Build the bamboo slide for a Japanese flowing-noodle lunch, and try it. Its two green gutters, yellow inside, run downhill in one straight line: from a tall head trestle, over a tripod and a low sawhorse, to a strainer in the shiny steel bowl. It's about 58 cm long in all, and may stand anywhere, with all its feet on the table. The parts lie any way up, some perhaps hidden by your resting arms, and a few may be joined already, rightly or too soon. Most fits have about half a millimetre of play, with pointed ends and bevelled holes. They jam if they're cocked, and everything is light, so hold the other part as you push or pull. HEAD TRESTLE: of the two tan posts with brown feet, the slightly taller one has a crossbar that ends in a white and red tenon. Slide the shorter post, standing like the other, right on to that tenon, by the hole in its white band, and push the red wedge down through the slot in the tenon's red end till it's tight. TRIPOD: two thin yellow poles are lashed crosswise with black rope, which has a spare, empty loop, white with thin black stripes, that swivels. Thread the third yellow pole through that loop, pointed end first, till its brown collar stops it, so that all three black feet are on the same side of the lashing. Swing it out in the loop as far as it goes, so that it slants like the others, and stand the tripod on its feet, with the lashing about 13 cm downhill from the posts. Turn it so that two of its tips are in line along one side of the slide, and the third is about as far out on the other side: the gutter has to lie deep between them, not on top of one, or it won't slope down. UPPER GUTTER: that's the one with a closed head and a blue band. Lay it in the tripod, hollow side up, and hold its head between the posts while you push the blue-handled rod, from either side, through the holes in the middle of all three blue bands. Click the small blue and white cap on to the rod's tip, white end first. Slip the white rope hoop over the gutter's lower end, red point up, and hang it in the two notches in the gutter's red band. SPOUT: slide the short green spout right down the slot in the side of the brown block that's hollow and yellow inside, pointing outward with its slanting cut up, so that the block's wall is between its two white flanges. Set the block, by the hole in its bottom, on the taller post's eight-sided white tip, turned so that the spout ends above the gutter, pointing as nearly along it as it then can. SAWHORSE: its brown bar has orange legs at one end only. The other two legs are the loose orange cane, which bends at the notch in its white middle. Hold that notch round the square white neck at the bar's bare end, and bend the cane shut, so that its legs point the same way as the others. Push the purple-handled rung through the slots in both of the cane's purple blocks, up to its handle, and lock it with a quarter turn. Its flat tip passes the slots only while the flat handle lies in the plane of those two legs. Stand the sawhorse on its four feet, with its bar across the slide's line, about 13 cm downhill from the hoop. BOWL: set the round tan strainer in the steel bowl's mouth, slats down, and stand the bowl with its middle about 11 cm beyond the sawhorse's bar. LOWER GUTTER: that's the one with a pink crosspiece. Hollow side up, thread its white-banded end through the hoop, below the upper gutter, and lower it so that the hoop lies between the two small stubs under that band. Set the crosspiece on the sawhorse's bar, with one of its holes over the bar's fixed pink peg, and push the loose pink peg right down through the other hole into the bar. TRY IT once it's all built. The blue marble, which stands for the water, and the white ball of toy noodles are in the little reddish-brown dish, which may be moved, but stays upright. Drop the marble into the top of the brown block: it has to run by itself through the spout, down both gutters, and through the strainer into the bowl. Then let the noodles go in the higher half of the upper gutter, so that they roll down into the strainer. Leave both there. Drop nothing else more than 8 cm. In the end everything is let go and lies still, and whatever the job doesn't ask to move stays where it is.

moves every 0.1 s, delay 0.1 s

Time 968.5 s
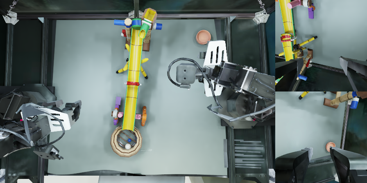C585 R555648287488592538507539408032 L450645253528590535596471499061

R518506496499500495500
R515506497499500495500
R511507498499500495500
R509508499499500495500
R508508499499500495500
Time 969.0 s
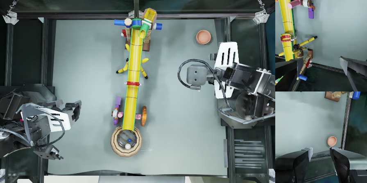C585 R561646286490592537507538408032 L450645253528590535596471499061

R508508499499500495500
R508508499499500495500
R507508499499500495500
R504508500499500496500
R502509500499499496500
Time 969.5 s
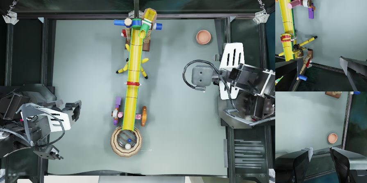C585 R565646285491592537506538408032 L450645253528590535596471499061

R500509500499499496500
R499509501499500496500
R499509501499500496500
R499509501499500496500
R499509501499500496500
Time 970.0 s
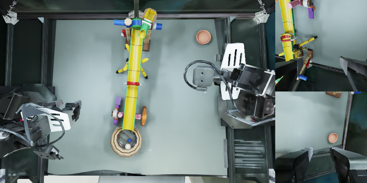C585 R565646285491592537507538408032 L450645253528590535596471499061

R499509502500500496500
R499509502500500496500
R499509501499500496500
R499509501499500496500
R499509501499500496500
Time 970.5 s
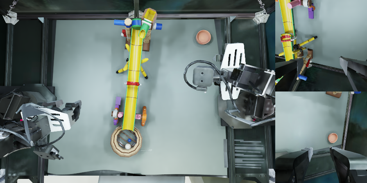C585 R565646285491592537507538408032 L450645253528590535596471499061

R499509501499500496500
R499509501499500496500
R499509502500500496500
R499509502500500496500
R499509501499500496500
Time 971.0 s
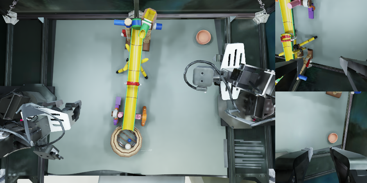C585 R565646285491592537507538408032 L450645253528590535596471499061

R499509501499500496500
R499509501499500496500
R499509501499500496500
R499509501499500496500
R499509502500500496500
R499509502500500496500
done
